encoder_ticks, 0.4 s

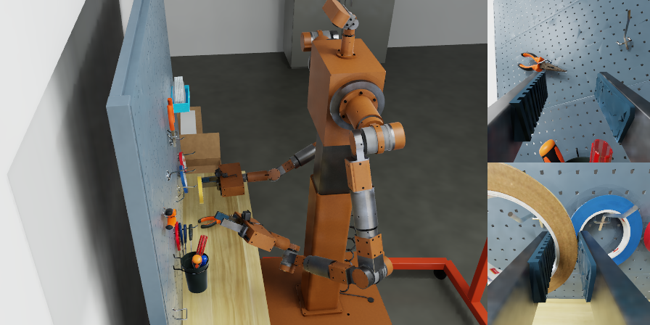R joints 88 -102 -103 -67 30 -24 -41, 484 -119 213, 100 2 -5, 2 -100 1, 19. L joints -83 -67 144 -89 126 84 -109, 429 318 391, 81 11 58, 29 -92 -24, 42. Camera 491 1561 1452, -8 -82 -56, -99 10 0
3054,889,880,1283,2394,1772,1587,19,1109,1291,3691,1041,3483,3001,805,42

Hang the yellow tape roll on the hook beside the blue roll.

3079,888,884,1308,2394,1769,1593,0,1109,1291,3691,1041,3483,3001,805,42
